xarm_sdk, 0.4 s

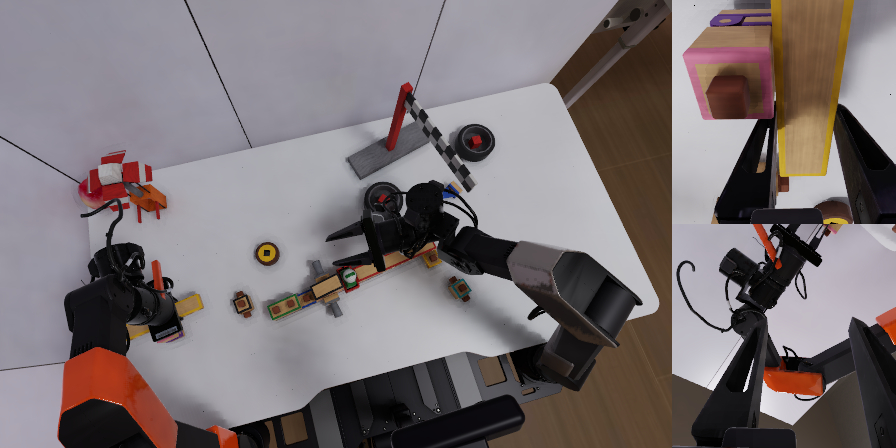R 314 54 158, 6 97 -23, -82 -8 -57, 46. L 297 389 59, 1 1 -100, 99 16 1, 31. Camera 177 86 823, 27 -7 -96, -26 -97 0
right.set_servo_cartesian([314.2, 54.1, 157.6, -111.6, 52.3, -21.2])
right.set_gripper_position(419)
left.set_servo_cartesian([297.1, 389.5, 59.1, 179.4, -0.6, 99.2])
left.set_gripper_position(285)

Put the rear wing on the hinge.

right.set_servo_cartesian([314.1, 54.3, 157.9, -111.6, 52.3, -21.2])
right.set_gripper_position(426)
left.set_servo_cartesian([293.8, 367.8, 73.6, 178.2, -0.9, 92.3])
left.set_gripper_position(0)
